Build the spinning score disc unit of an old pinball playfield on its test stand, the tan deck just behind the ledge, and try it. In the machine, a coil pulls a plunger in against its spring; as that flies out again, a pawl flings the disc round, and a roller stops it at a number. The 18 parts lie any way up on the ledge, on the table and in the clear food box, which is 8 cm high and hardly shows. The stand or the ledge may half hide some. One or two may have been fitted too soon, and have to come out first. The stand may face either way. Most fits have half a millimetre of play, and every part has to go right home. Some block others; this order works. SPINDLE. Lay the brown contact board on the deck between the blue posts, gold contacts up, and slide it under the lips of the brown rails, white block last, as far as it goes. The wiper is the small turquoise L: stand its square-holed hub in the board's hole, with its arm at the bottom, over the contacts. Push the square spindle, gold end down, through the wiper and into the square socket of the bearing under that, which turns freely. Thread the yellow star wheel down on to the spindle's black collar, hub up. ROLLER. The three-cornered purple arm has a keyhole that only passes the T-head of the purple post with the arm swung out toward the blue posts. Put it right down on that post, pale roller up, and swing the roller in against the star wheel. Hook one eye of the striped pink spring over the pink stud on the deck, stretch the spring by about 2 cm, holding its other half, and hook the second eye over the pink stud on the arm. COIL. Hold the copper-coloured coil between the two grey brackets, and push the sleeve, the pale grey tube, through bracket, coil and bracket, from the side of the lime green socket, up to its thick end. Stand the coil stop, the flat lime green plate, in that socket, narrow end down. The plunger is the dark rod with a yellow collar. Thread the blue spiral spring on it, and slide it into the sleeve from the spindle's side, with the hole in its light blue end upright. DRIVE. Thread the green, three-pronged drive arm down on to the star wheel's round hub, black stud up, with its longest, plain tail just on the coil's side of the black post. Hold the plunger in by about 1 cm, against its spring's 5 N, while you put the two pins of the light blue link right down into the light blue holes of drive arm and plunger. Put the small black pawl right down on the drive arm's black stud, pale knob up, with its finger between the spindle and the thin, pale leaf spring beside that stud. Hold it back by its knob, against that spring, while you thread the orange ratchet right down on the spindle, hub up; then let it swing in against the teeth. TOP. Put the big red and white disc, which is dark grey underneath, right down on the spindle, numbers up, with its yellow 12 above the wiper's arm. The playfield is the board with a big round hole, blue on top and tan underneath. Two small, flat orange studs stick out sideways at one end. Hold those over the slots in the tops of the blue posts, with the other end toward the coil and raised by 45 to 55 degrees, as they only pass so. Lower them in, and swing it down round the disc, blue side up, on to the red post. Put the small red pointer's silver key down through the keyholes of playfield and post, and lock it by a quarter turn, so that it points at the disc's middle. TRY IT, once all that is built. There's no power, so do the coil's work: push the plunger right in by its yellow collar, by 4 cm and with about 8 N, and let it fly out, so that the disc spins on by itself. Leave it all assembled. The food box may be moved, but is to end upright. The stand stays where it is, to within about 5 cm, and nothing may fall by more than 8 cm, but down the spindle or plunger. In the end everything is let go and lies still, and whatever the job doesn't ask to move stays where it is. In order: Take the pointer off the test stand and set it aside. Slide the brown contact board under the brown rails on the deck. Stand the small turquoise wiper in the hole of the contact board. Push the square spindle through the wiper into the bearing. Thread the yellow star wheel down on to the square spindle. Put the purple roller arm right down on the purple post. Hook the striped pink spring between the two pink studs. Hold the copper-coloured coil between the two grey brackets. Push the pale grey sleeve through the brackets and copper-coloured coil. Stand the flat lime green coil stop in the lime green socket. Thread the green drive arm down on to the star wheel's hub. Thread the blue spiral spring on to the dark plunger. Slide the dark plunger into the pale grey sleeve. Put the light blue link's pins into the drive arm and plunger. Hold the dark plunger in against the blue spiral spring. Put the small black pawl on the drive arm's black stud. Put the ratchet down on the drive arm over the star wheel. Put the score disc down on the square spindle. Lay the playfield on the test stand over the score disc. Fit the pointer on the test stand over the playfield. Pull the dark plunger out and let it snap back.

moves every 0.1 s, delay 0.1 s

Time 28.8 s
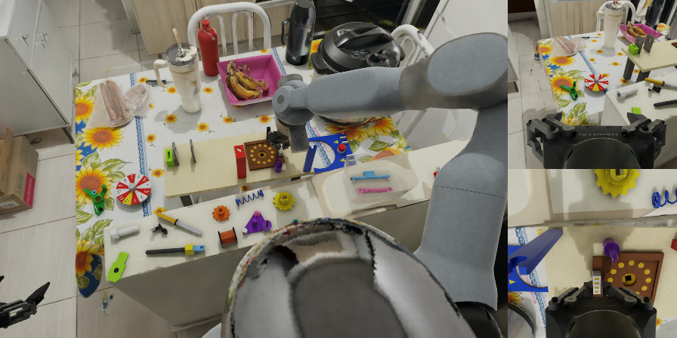C558 R522711400495596526402500481013e584583339 L383684300512561578599498486102e421646165

R502500501
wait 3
R501500501500500499520
R501500501500500499520
R501500501501500500518
R500501500500500500506
hold
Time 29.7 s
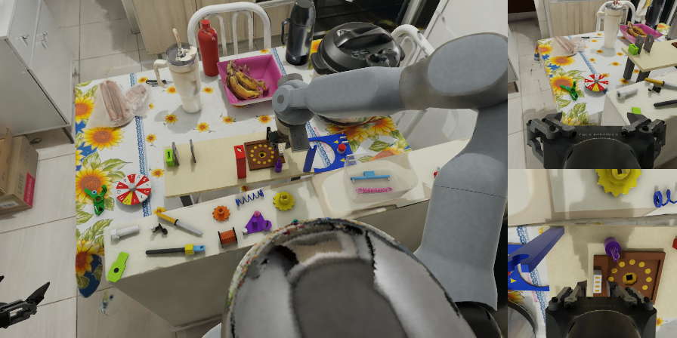C558 R523711400496596526402501481032e584583340 L383684300512561578599498486102e421646165

hold
hold
hold
R500494497
R501488496
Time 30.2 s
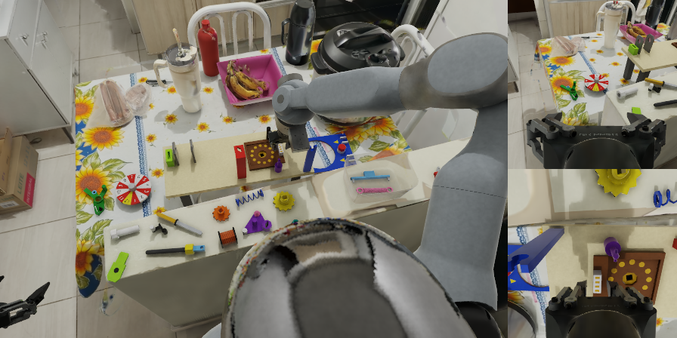C558 R523710400496596526402501481032e585581339 L383684300512561578599498486102e421646165

R501474493
R501464490
R501468487500493501507
R502477484499487501507
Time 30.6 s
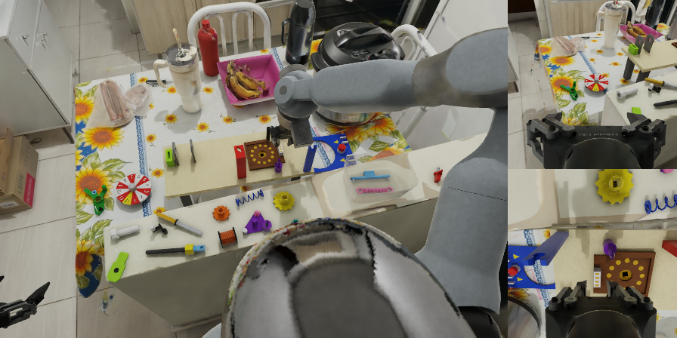C558 R523699396495596526403501477033e589577334 L383684300512561578599498486102e421646165

R505485473498481501505
R505485466498476502500
R506489459498474503500
R506491458498474503500
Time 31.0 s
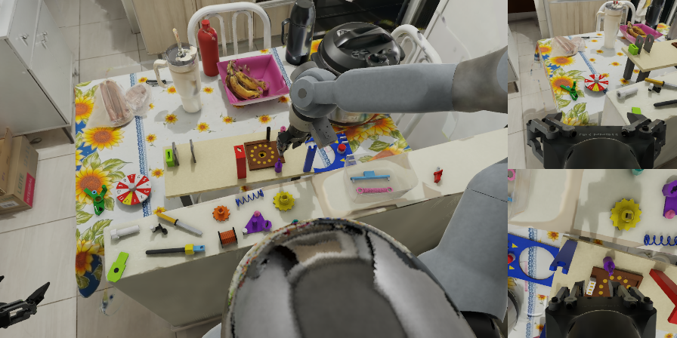C558 R526694384486597520415499447038e602576327 L383684300512561578599498486102e421646165

R505495456498474503500
R505496458500474504500e532503475
R505498457500475505500e526496472
R508499458501475504500
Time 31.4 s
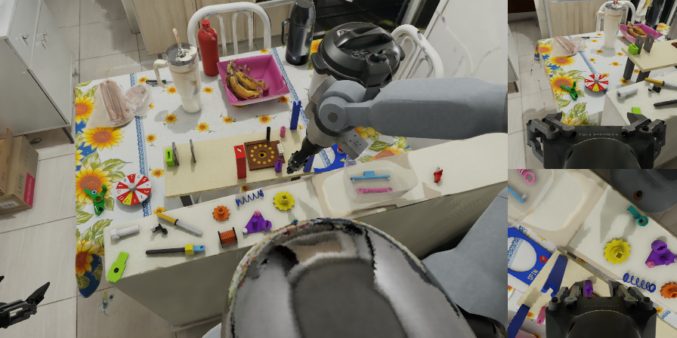C558 R529693370477596513437496422038e616579320 L383684300512561578599498486102e421646165

R507502458501475505500
R506504456501475506500e529511473
R506507457502476507500e523505472
R507508459504476506500
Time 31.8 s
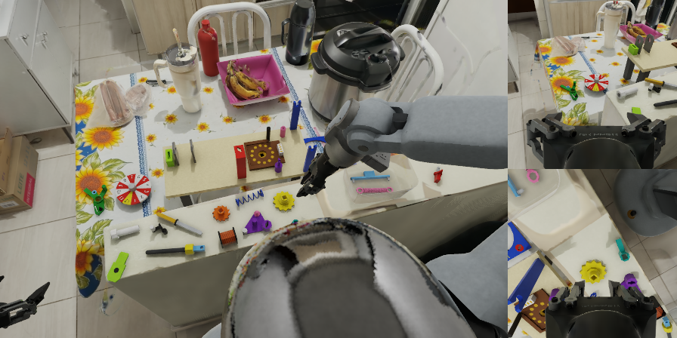C558 R533694352466594504475495403038e628583309 L383684300512561578599498486102e421646165

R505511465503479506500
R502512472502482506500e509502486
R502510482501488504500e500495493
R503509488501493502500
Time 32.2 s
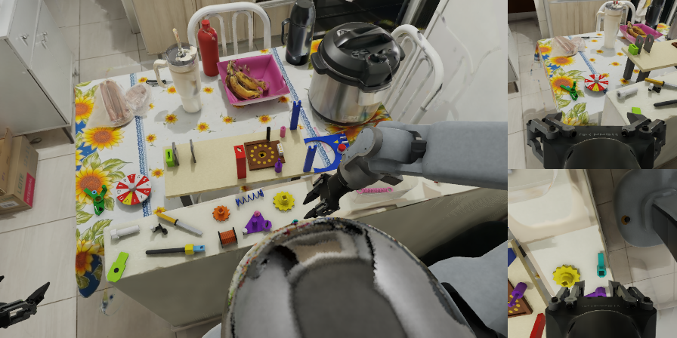C558 R535699341459591498500498400038e634585303 L383684300512561578599498486102e421646165

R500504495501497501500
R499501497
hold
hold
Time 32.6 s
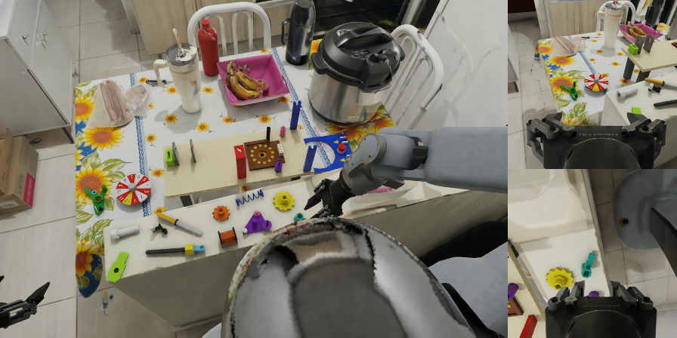C558 R535700340458591498503498400038e634585302 L383684300512561578599498486102e421646165

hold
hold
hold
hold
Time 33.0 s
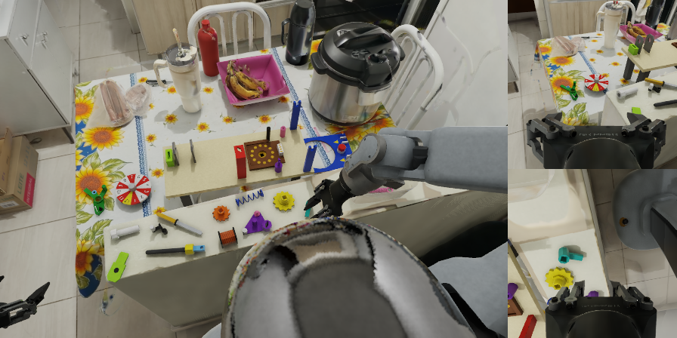C558 R535700339458591497503498400038e633584303 L383684300512561578599498486102e421646165

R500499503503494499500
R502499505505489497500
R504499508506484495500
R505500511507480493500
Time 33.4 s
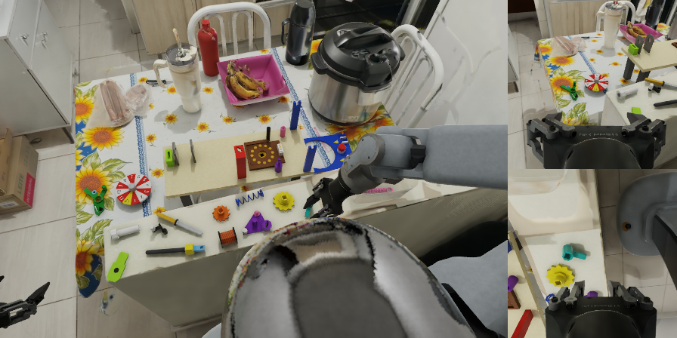C558 R536700340460592498514503401038e631583304 L383684300512561578599498486102e421646165

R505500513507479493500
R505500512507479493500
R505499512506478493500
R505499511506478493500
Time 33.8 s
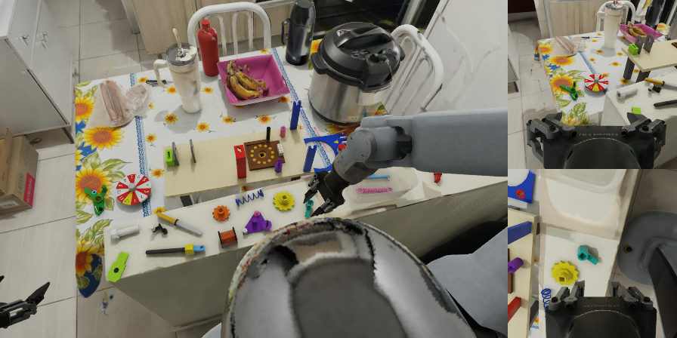C558 R537700344470595497544511411038e624576308 L383684300512561578599498486102e421646165

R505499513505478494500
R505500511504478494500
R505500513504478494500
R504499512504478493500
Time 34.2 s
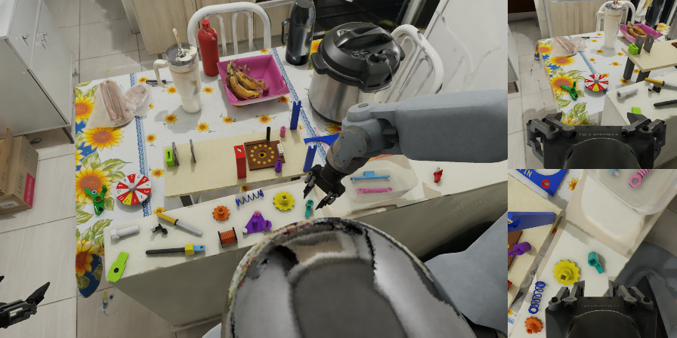C558 R539699349479598495572512431038e616572312 L383684300512561578599498486102e421646165

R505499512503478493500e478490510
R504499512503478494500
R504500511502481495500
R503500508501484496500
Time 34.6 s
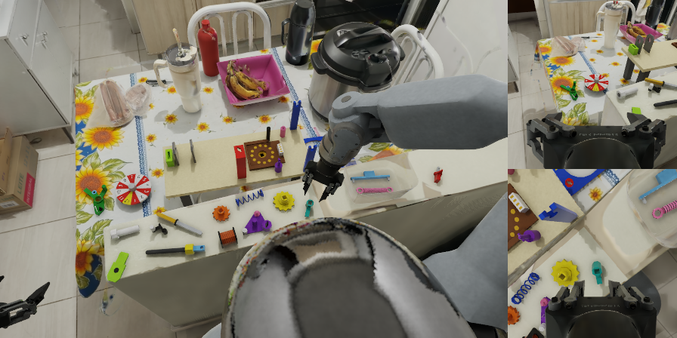C558 R541699353490599495592508461038e608569316 L383684300512561578599498486102e421646165

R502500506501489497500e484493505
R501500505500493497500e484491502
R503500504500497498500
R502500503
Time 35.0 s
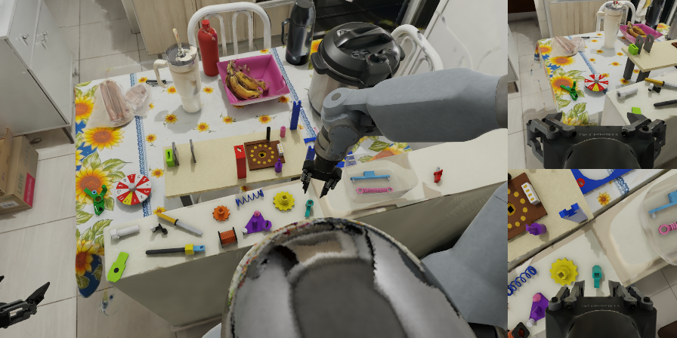C558 R541699355493600495596505472038e604567318 L383684300512561578599498486102e421646165

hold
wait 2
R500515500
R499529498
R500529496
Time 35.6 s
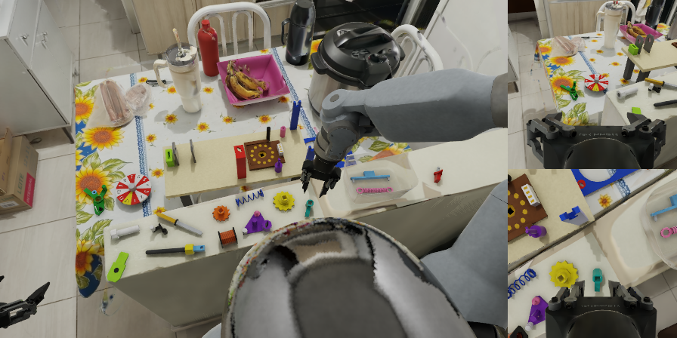C558 R541704356493600495596505472038e602568320 L383684300512561578599498486102e421646165

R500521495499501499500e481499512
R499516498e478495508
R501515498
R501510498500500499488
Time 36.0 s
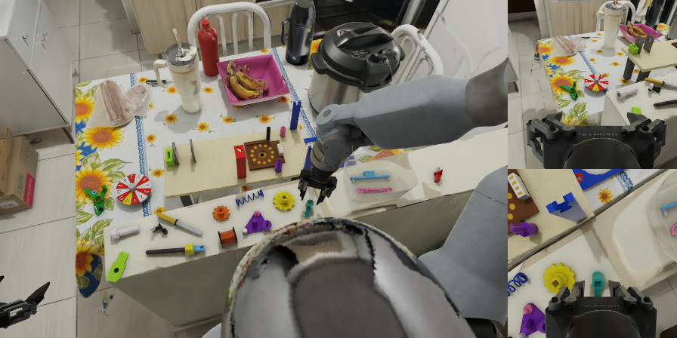C558 R541711354493600494596505471038e597569324 L383684300512561578599498486102e421646165

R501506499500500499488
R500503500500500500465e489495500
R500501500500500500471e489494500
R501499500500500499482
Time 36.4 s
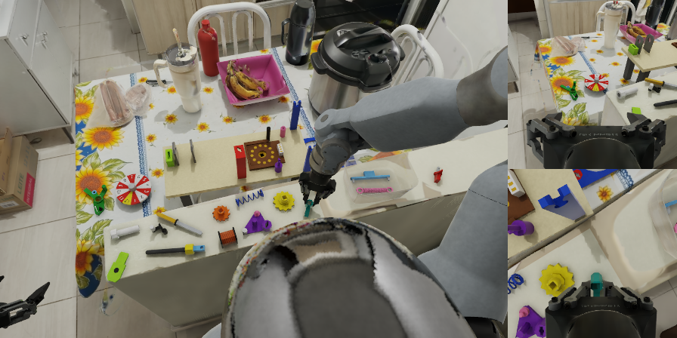C558 R541713354494600494596504471019e594569325 L383684300512561578599498486102e421646165

R500500500500500500482
R500500501500500500482
R500494501
R500488500
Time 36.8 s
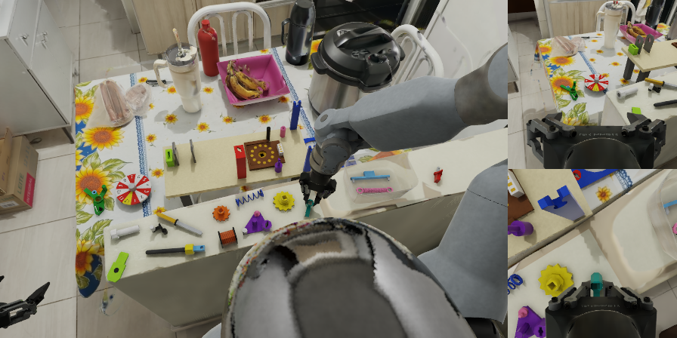C558 R541712354494600494596504471019e594567323 L383684300512561578599498486102e421646165

R500474501
R499463500e498477473
R498474501e496482480
R501491501
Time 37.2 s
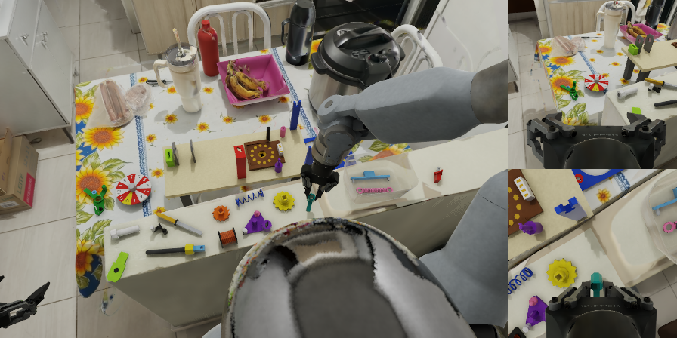C558 R540701355494600495596505471019e594563318 L383684300512561578599498486102e421646165

R502501498
hold
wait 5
R495491509501504500490
R490483518502509500490
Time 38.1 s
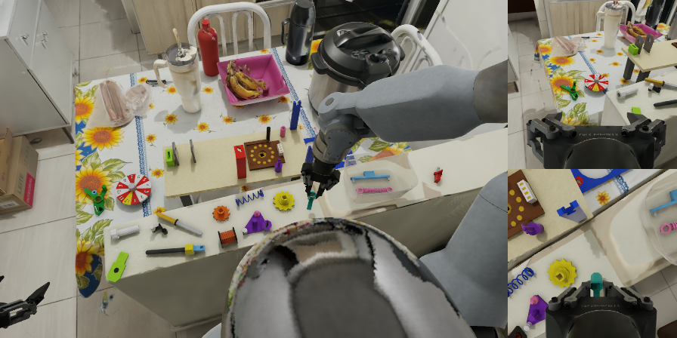C558 R541701354494600493595504469019e592561317 L383684300512561578599498486102e421646165

R483476536503515501490
R478474545503519502490
R474479551502522502490
R472485550501524502490
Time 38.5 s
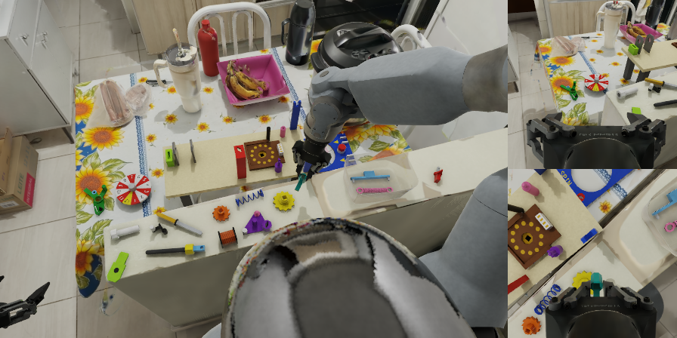C558 R533692366491600497586506449019e588561318 L383684300512561578599498486102e421646165

R471497549499524503490
R470504547497523504490
R470516544495523505490e487533538
R469523542494523505490e490540539
